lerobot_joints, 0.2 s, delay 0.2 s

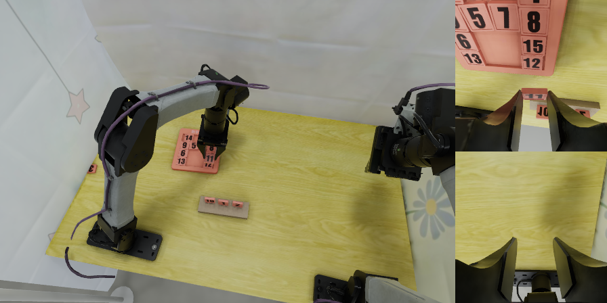R joints 5 73 77 -66 1 4, 264 -285 212, 46 3 -89, 2 -100 -2, 45. L joints -29 116 93 -72 -3 -35, 286 138 68, -5 10 -99, 10 -99 -11, 29. Camera -86 -3 781, 48 11 -87, 23 -97 0
{"right_j1.pos": 5.3, "right_j2.pos": 73.0, "right_j3.pos": 76.7, "right_j4.pos": -66.3, "right_j5.pos": 0.7, "right_j6.pos": 4.3, "right_grip.pos": 51, "left_j1.pos": -29.2, "left_j2.pos": 116.3, "left_j3.pos": 92.7, "left_j4.pos": -71.7, "left_j5.pos": -3.4, "left_j6.pos": -35.4, "left_grip.pos": 33}

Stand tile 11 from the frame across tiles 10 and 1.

{"right_j1.pos": 5.3, "right_j2.pos": 73.0, "right_j3.pos": 76.7, "right_j4.pos": -66.3, "right_j5.pos": 0.7, "right_j6.pos": 4.3, "right_grip.pos": 53, "left_j1.pos": -48.3, "left_j2.pos": 101.0, "left_j3.pos": 81.4, "left_j4.pos": -67.3, "left_j5.pos": -23.6, "left_j6.pos": -57.5, "left_grip.pos": 20}
